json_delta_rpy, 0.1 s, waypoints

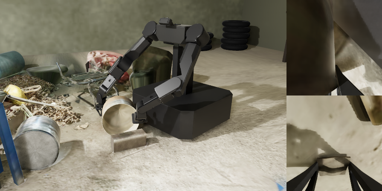R 423 -497 13, 1 0 -100, 94 35 0, 53. L 430 -28 116, -43 -65 -63, -83 55 0, 6. Base. Camera 1513 1210 906, -63 -69 -34, -74 67 0

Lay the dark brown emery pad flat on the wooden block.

{"right": {"position": {"x": 0.4, "y": 0.7, "z": 0.0}, "rotation": {"roll": 0.4, "pitch": -0.2, "yaw": -0.1}, "grip": 0.12}, "left": {"position": {"x": 0.0, "y": 0.6, "z": -0.1}, "rotation": {"roll": -0.1, "pitch": 0.2, "yaw": -0.1}, "grip": 0.00}, "base": {"forward": -0.1, "left": 0.0, "turn_left": -0.1}}
